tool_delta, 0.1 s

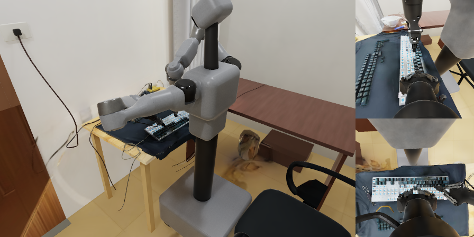R -13 753 1256, 0 100 0, -68 0 -73, 16. L -78 796 1185, 50 76 41, 63 1 -78, 0. Camera 831, 0 53 85, 100 0 0

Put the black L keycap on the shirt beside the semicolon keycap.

R488508502500502500493 L495501502500499499500
